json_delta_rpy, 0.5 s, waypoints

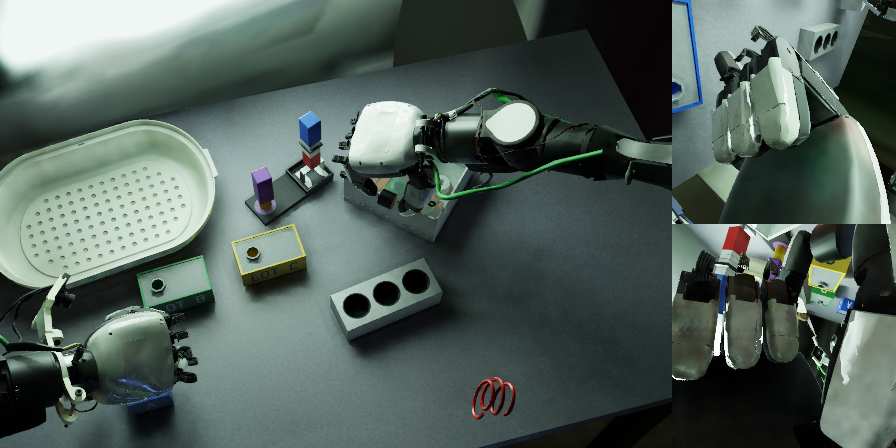R 497 -99 73, -32 38 -87, -77 -64 0, 32, tips 41 102 69, 45 44 74, 24 75 5, 38 73 -10, 51 70 -25. L 400 263 54, 1 0 -100, -8 -100 0, 68, tips 32 -116 78, 34 -22 81, 22 -73 12, 37 -72 -1, 51 -71 -14. Camera -18 164 1008, 46 -17 -87, -35 -94 0

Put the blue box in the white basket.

{"right": {"position": {"x": -0.1, "y": -0.6, "z": 30.2}, "rotation": {"roll": -0.1, "pitch": -0.1, "yaw": 0.2}, "grip": 0.40, "thumb": {"thumb_x": 0.0, "thumb_y": -0.4, "thumb_z": -0.1}, "index": {"index_x": 0.0, "index_y": 0.3, "index_z": -0.1}, "ring": {"ring_x": 0.1, "ring_y": 0.0, "ring_z": 0.1}}, "left": {"position": {"x": 0.2, "y": 0.1, "z": -10.4}, "rotation": {"roll": 0.0, "pitch": 0.0, "yaw": 0.1}, "grip": 0.77, "thumb": {"thumb_x": 0.0, "thumb_y": 0.2, "thumb_z": 0.0}, "index": {"index_x": 0.1, "index_y": -0.3, "index_z": 0.0}, "ring": {"ring_x": -0.1, "ring_y": 0.0, "ring_z": -0.1}}}
